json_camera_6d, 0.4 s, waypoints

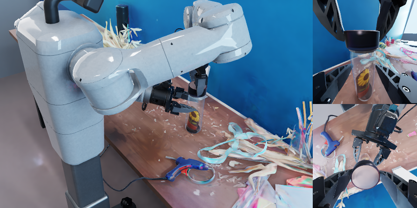R 144 -59 1208, 0 82 57, -15 -56 81, 68. L 137 4 1251, 97 25 -1, -16 56 -81, 59. Camera 827, 0 -82 -57
{"right": {"position": [0.144, -0.059, 1.208], "rotation": [-0.989, 0.084, -0.122, -0.148, -0.561, 0.815], "gripper": 0.068}, "left": {"position": [0.137, 0.004, 1.251], "rotation": [0.198, -0.786, -0.585, -0.159, 0.563, -0.811], "gripper": 0.059}}

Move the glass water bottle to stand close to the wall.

{"right": {"position": [0.144, -0.054, 1.212], "rotation": [-0.961, -0.151, 0.232, 0.276, -0.544, 0.792], "gripper": 0.027}, "left": {"position": [0.137, 0.004, 1.251], "rotation": [0.196, -0.786, -0.587, -0.162, 0.564, -0.810], "gripper": 0.019}}
